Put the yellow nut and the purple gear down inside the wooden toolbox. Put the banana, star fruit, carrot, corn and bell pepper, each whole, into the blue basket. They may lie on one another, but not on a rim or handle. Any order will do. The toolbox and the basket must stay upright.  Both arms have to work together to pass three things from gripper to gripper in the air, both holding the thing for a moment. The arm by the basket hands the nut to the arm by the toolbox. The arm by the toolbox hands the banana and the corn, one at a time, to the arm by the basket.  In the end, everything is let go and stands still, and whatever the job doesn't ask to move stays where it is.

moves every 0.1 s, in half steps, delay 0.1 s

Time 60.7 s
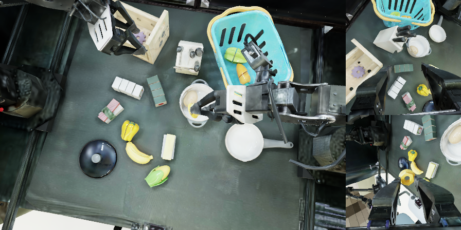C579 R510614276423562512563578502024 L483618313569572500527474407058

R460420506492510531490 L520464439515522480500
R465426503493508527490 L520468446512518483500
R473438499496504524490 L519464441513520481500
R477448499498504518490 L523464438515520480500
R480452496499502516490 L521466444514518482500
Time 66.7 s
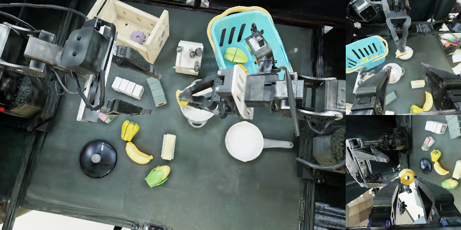C579 R504603278414549516548587490024 L493599279588545484483499402058

R490478491503496505490 L504496501
R492478493503498505490 L504496501
R492478493503498505490 L504496501
R490478491503496505490 L504496501
R490478491503496505490 L504496501
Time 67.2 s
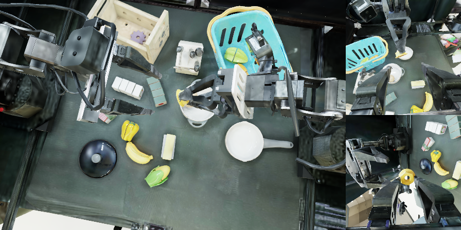C579 R504603278414549516548587490024 L493598279588545484483499402058

R490478491503496505490 L504496499
R490478491503496505490 L504496499
R490478491503496505490 L504496501
R490478491503496505490 L514502502
R492478493503496505490 L525508508
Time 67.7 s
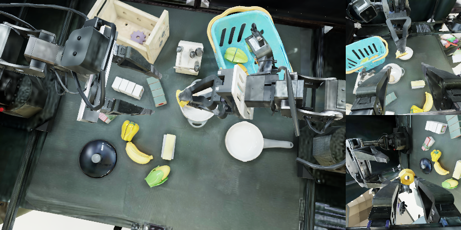C579 R504603278414549516548587490024 L494599278588545484483499402058

R492478493504496506490 L535514507
R492478493503496505490 L539514509
R492478493503496505490 L538512506
R491478495503498505490 L532508504
R491480495 L521502507
